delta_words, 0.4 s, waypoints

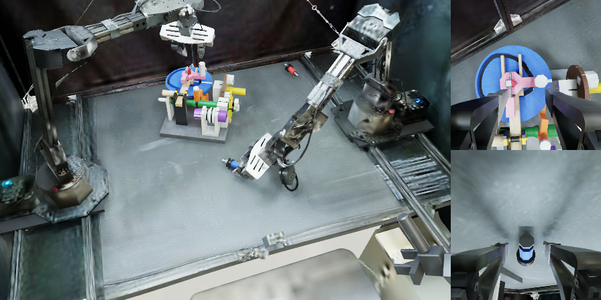R 40 846 699, -51 82 25, -45 -1 -89, 44. L -102 649 981, 9 89 45, 97 1 -23, 40. Camera 864, 0 74 67, 100 0 0

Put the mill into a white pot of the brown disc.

R right 0 tipaway 0 open 1 L right 11 near 14 tipaway 6 cw 4 tipright 2 open 1
